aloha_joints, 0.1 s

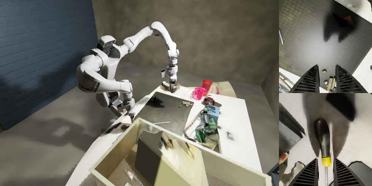R joints 39 -52 -137 -141 -48 32 57, 179 -156 30, 18 -1 -98, -63 76 -13, 37. L joints -70 48 149 -112 -13 -11 -63, 326 246 194, 8 5 -100, -54 84 0, 41. Base. Camera 657 -818 900, -44 70 -56, 84 54 0
[-1.218, 0.845, 2.595, -1.959, -0.219, -0.195, -1.093, 0.34, 0.686, -0.907, -2.384, -2.453, -0.842, 0.551, 0.991, 0.31, 0.000, 0.000, 0.000]

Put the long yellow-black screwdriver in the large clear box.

[-1.218, 0.845, 2.595, -1.959, -0.219, -0.195, -1.093, 0.35, 0.677, -0.902, -2.386, -2.443, -0.849, 0.547, 0.983, 0.00, 0.000, 0.000, 0.000]
